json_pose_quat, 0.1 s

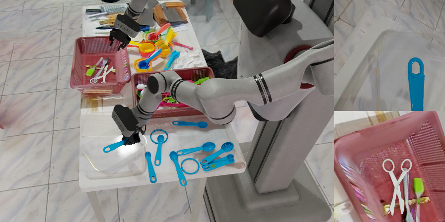R 462 -425 158, 43 -18 -88, 79 -40 47, 31. L 467 18 66, 38 -11 -92, 38 -89 26, 13. Camera 446 683 963, -12 -65 -75, -98 18 1
{"right": {"position": [0.462, -0.425, 0.158], "rotation": [0.196, 0.823, 0.513, 0.141], "gripper": 0.031}, "left": {"position": [0.467, 0.018, 0.066], "rotation": [0.099, 0.955, 0.216, 0.175], "gripper": 0.013}}

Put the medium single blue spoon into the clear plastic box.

{"right": {"rotation": [0.197, 0.824, 0.513, 0.140], "gripper": 0.030}, "left": {"position": [0.481, 0.017, 0.044], "rotation": [0.103, 0.953, 0.225, 0.177], "gripper": 0.000}}
